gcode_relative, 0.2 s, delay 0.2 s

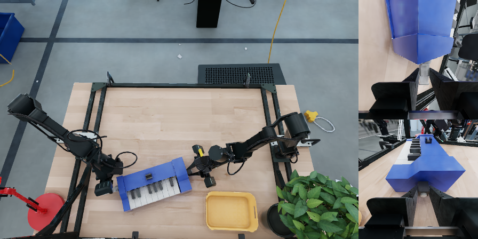R -100 -33 40, -27 82 -50, 95 31 0, 22. L -182 308 51, -61 -20 -77, -73 -24 64, 20. Camera -293 -2 1013, 42 2 -91, 1 -100 -2

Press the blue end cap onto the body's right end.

T1 G91 G1 X0.0 Y0.0 Z0.0 A0.0 B0.0 C0.0 S10.7
T2 G91 G1 X-0.9 Y0.0 Z0.2 A2.7 B-7.5 C-0.2 S6.9
